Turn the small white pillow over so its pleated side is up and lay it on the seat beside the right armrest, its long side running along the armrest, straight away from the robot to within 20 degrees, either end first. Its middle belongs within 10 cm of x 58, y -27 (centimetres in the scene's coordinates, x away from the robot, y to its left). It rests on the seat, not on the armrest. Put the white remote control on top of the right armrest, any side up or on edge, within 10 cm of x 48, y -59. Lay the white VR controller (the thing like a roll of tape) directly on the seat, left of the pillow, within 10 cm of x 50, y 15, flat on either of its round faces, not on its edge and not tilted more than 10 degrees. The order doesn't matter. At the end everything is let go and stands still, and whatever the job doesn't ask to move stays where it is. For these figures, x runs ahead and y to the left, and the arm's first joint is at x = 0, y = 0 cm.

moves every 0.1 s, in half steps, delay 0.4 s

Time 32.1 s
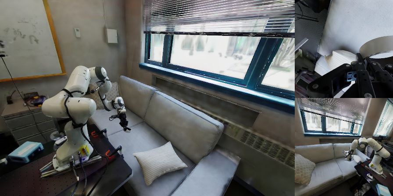C526 R454712483530575441546543578007e398565464

R528606515527524462493
R526608515524520468493
R524608514521516473493
R523602516518514477493
R522580516515510482493
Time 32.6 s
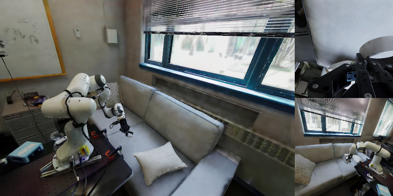C526 R458731484537574445568519571007e394583467

R520568516512506488493
R516558515509504494493e522556490
R514552513509502496493e528546491
R514548511507502497493
R513542506506502499493
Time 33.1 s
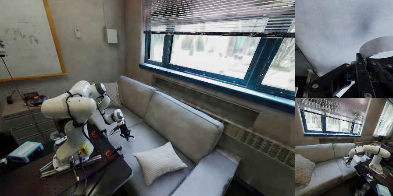C526 R459747484542573447576504565007e393600466

R511536504
R509530504
R508528503
R508526503e531518495
R506522501e533512498
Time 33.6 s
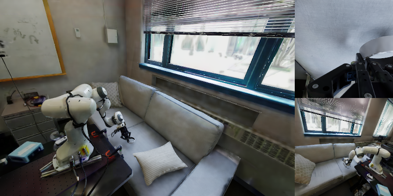C526 R460755486543574449576501565007e395607464

R506518499
R508514499
R508510499502504498523
R504508499500504498523
R503506496500502498523
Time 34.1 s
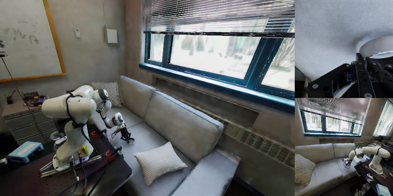C526 R460758486544574450575500566007e397610463

R503506496500502498513
R503506494
R505506495e518498501
R503504496e516498501
hold
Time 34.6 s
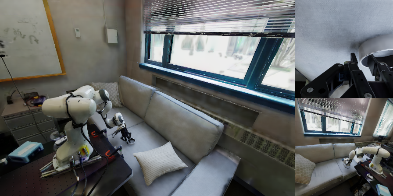C526 R461759487543575449576500565029e399611463

hold
R498496502
R496496501
R496496499
R498496500
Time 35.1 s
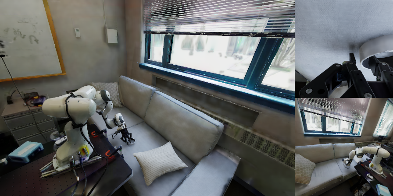C526 R462760486543574449576499564031e401611463

R500496500
R500496500
R500496500
R500496500
R493480507
R485466516
R471424527
R458386533
R447354523497498508532
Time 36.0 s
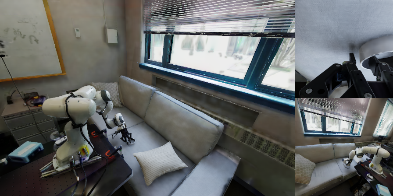C526 R461760486543575449576499565031e401610463

R443336512495494515532
R440328493493488529529
R439328479491484541519
R435330468489480549510
R429332465490478553500
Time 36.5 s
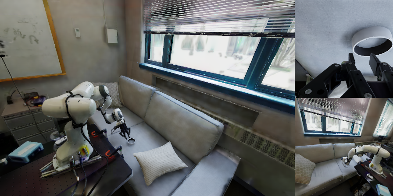C526 R457746495544575450576499565038e398599466

R422338462490476553500
R417340463492474554500e525320438
R407348461495470552500
R400356460497470552500
R390370458497470552500
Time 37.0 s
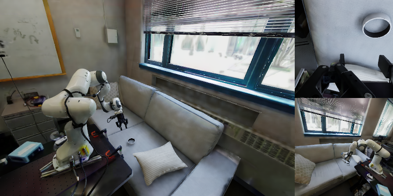C526 R446717497532581450567518572062e397568464

R383382459499472551500
R417420467501482539500
R448456472501492527500
R478484478501498516500
R489502482500502512500
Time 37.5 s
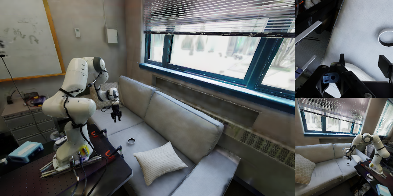C526 R432693494519585451546537581062e400543455

R492506488500504510500
R489506492502504511500
R492504499503504507500
R496502501
R497502504
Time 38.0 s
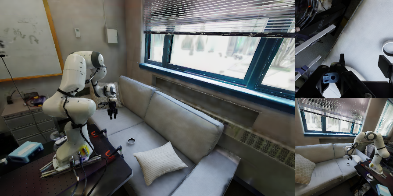C526 R422683490513586451533543584062e401533447

R499500504
hold
hold
hold
hold
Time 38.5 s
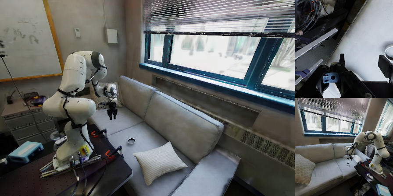C526 R421683489508587451533544583062e402533447

hold
hold
R496498499500498502500e498498500
R483492495499492506500e491492492
R460482487500486512500e485480481
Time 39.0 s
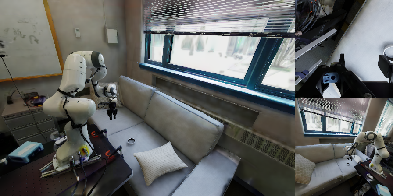C526 R421683490508587452533543584062e401532447

R431468475501478518500e475464467
R405456465501468527500e466450449
R383444451504460533500e461438434
R369436436505454538500e462430418
R364432419507450542500e467424403
R363430402508446546500e473424390
R364430386508442548500e483426379
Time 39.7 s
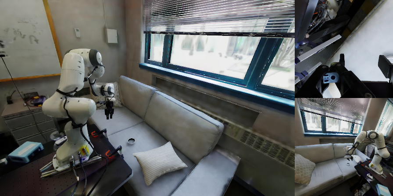C526 R414681487505588452522546586062e399529444

R370430375509440550500e492428373
R378434366511438551500e504434367
R389438360513440551500e516442365
R403444359514440549500e528450367
R418452359514444547500e539460373
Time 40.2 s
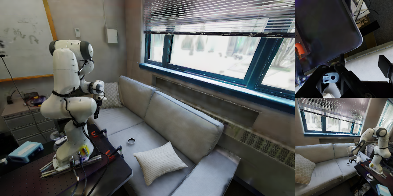C526 R384669471493589455475543587062e393517427

R429458365514448545500e546468380
R439464375513452541500e550476393
R450470392512458537500e551484406
R463474412510464532500e549490421
R471480434510474526500e542494438
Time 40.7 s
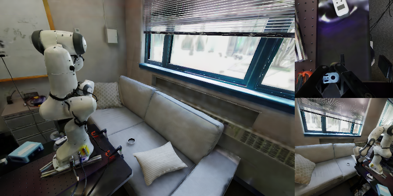C526 R364660445482587454433523571062e395508406

R481484460507482519500e532498455
R485488483506490511500e523498472
R488490498505496507500
R489492506
R490492508
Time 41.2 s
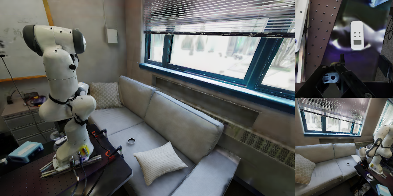C526 R357657425475585453415504552062e401505392

R490494510
R490494510
R490494508
R493496507
R495496507
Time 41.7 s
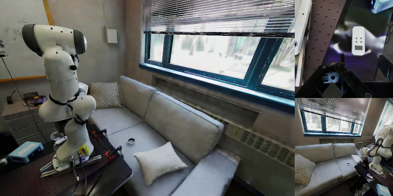C526 R356656423474585454413500549062e403505389

R497498506
R497498506
R499500504
hold
hold
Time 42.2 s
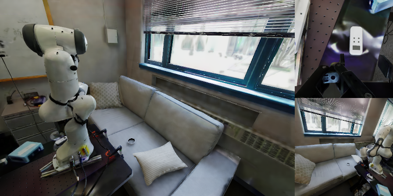C526 R355655423473585454413499549062e404505389

hold
hold
R495520485
R487536471
R483556460
R484570454501498496500
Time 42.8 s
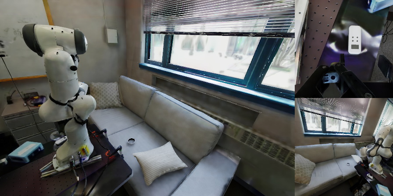C526 R355655424473585455413499550062e404505389

R488578453
R490580454503496496500
R493578458503494496500
R497576463503494496500
R497568473503492496500
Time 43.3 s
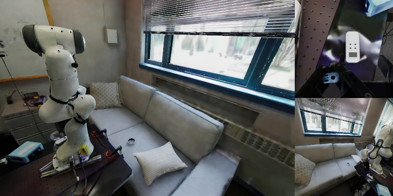C526 R350661419471584454415499553062e398505394

R496560479502492498500
R497550485502492498500
R498542489502494498500
R501532494504494499500
R503524496504494499500
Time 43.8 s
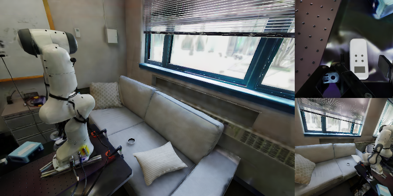C526 R347672411471584454416500554062e384508403

R502516498504494499460
R504512499504494501460
R504510499504494501460
R506508499504494501460
R506508499504494501461
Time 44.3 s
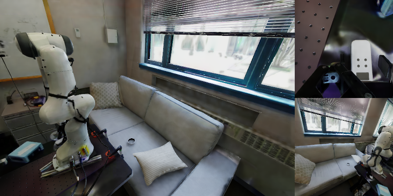C526 R346677409472584454415501553061e376511408

R506508499504494499465
R506508499502496498466
R506508499502496498466
R506508499
R506508499
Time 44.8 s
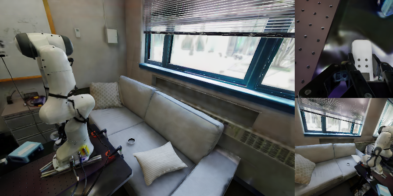C526 R346678409472584454415500552035e376512408

R506508499
R506508499
R506492501
R506476501
R500438510
R495400519
R481372535
R474358542501504504490
R485388526499506506490
R503426509497506504490
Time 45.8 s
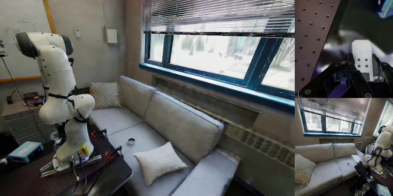C526 R346676411475585454413501550035e378511406

R516462491
R523482484
R523488484494500497490
R521488485
R516488491
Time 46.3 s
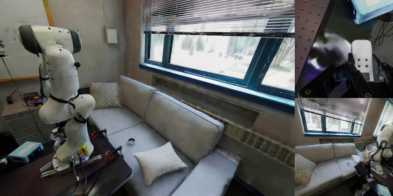C526 R339659419472586456414498551034e395505394

R509488494
R503492496
R500496498
hold
hold
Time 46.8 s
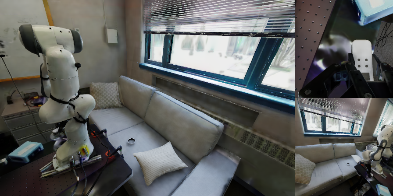C526 R342658417474585455414501551034e398505392

hold
hold
hold
hold
hold
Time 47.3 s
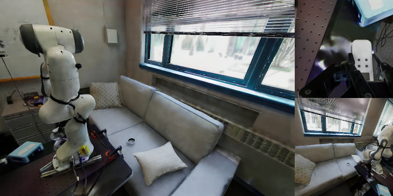C526 R342656417473585455414500551034e400505390

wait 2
R501502506
R502502511
R514496537504498501490
R525492565508498501490
R530486585510498502490
R534484592509496504490
R538482592509494504490
R539484588509494504490
R544484585509492504490
R548486584509492504490
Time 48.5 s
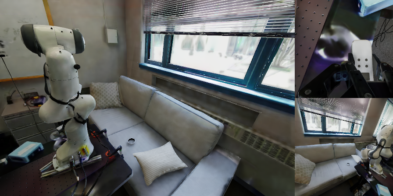C526 R346656425474587458414499551034e401505391

R551488580510490502490
R557490579510490502490
R559492578510490502490
R562494574510490502490
R567494571510488500490
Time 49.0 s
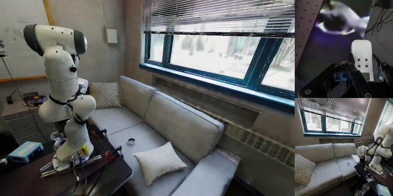C526 R355653440474590464413495549034e403505391

R571496568508488499490
R572496564508488499490
R577496560508488499490
R581498557511488498490
R582498553511486498490
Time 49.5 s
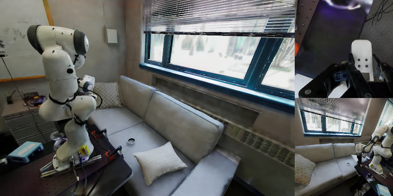C526 R367651454476592470411492545034e404505393

R585500546511486498490
R588502542511486496490
R588502540511486496490
R591504537511486494490
R594506533511486494490
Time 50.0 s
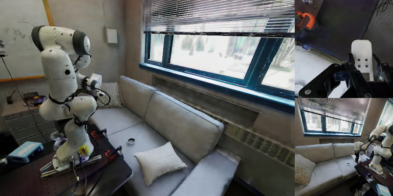C526 R383650463479595475409491541034e405505394

R592508531511486494490
R595512527513486494490
R597512524514484492490
R596514519512484492490
R597514513512484492490
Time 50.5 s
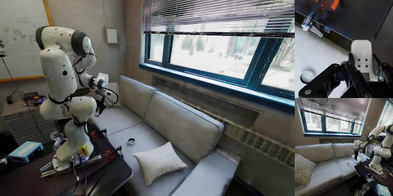C526 R400650467484596478407492536034e408505394

R596514509512484492490
R596514507512484492490
R595516501510482490490
R596516497510482490490
R593518492510482490490
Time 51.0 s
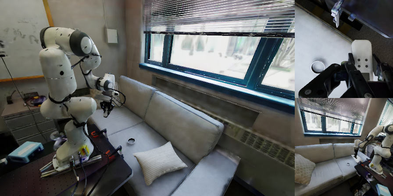C526 R418652468489598482405495530034e409506395

R592520488510482492490
R590520484508482491490
R589520481508482491490
R587522479508482489490
R588522475506480489490
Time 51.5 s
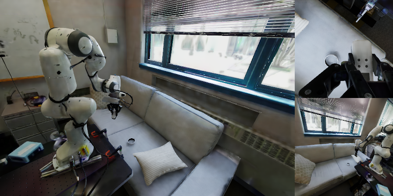C526 R436654465496599485403500523034e411506395

R584522474506480491490
R585524470506480491490
R585524470504480491490
R585524468504480491490
R583524466502480490490
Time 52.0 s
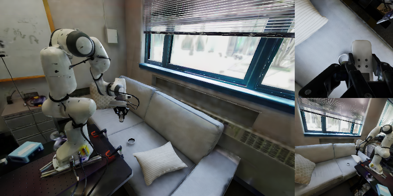C526 R453656459503599486401505516034e413506397

R586524465502480488490
R586524465500480488490
R588524463500478490490
R588524463498478489490
R590522463498478489490
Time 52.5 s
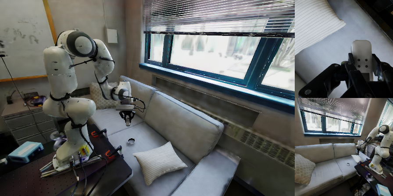C526 R468660451509599486401510509034e415507401

R592522462496478489490
R595524460496478489490
R593524460494478489490
R593526458494478489490
R591526457494478489490
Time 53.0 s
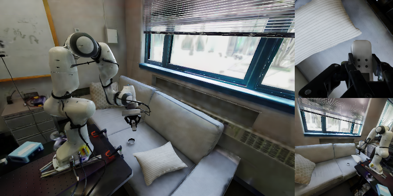C526 R481664441515598485401515500034e418510407

R589526459494478491490
R589528459494478491490
R589530459491478492490
R586530461491478492490
R587532459491478492490
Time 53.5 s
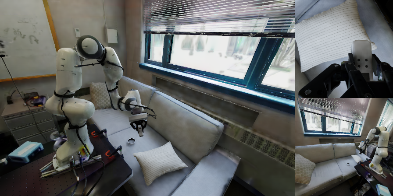C526 R496668430521596482402519491034e423514415

R585534458491478492490
R583534458491478494490
R583536456491476494490
R585536456491476496490
R583538456491476496490
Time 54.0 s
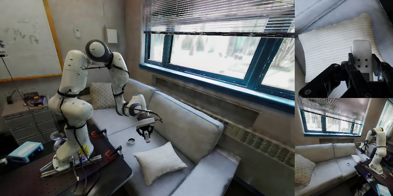C526 R509672418525594478404521482034e431520421

R583538456492476497490
R581540456492476497490
R579542455492478497490
R579544455490478498490
R579546455490478498490
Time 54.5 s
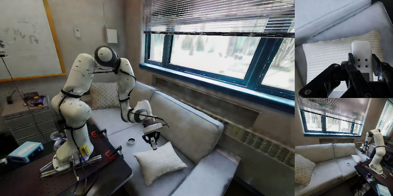C526 R522677406529592474406521472034e441527424

R578546459492478501490
R579548457492476501490
R579550455494476501490
R577550457494478501490
R575552457494478501490
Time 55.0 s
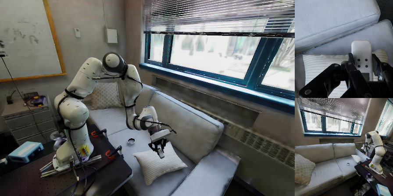C526 R534682393531590469409519464034e451536424

R574554458494478501490
R574556460494478501490
R574560460493478503490
R574564460493478503490
R572564460495478503490
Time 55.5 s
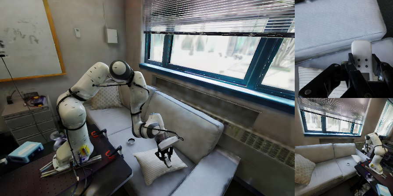C526 R545688380532588465411514456034e462545420

R571568458495478503490
R569572457495480505490
R568572461493480505490
R566576463493482505490
R564580463493482505490
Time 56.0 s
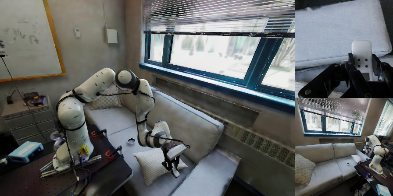C526 R556696368533586462415509448034e470555414

R561584466493482507490
R559590468495484507490
R556594469497484506490
R556596473497484506490
R551604479499488504490
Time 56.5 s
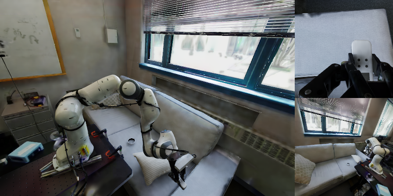C526 R565706357534585459419504442034e477568405

R546606484500490502490
R540604493502492500490
R534588502502492500490
R529580507504492501490
R524570512504494499490
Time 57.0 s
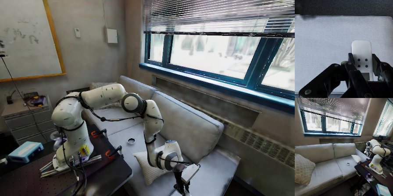C526 R573719347533584457421499438034e481582395

R520564514504494499490
R515550517504496501490
R511548518506496501490
R509544520506496501490
R507544519506496501490
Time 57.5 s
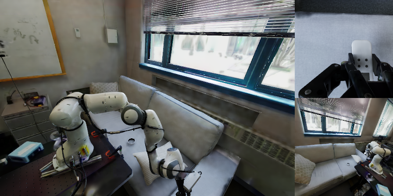C526 R577730344533584457422499437034e481595389

R505542517506498501490
R503544519506498501490
R503544519506498501490
R502538521506498501490
R502534521506498501490
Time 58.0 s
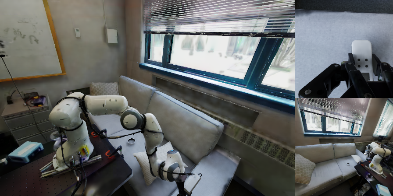C526 R578734343534584457423499436034e481600387

R502532521508498501490e495524481
R500528520508498501528e495520483
R500524520506496501528
R498522520506496503528
R498522522504496503520
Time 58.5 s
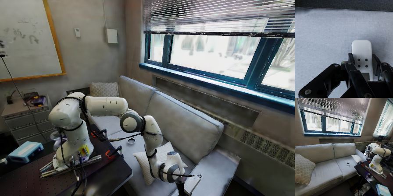C526 R578737343534583457423499436034e480604386

R496524524504496503511
R497522518504496503500
R498516512
R499508504
hold
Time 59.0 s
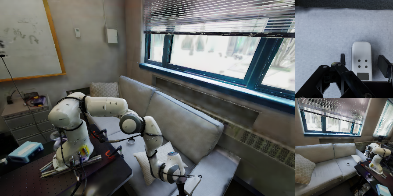C526 R579738344534584458422500437061e480604385

hold
hold
hold
hold
hold
